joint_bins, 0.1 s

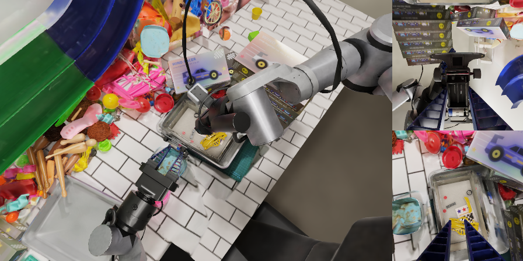R joints -72 -59 67 -112 -52 77 -13, 456 -171 185, 50 -3 -87, -4 -100 2, 24. L joints -41 24 -27 -49 138 67 21, 446 -33 211, 17 -99 -1, 99 17 0, 36. Camera 310 38 771, 22 -26 -94, -76 -66 1

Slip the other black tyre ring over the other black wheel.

131 136 130 140 134 129 137 57 136 133 128 115 128 125 125 0
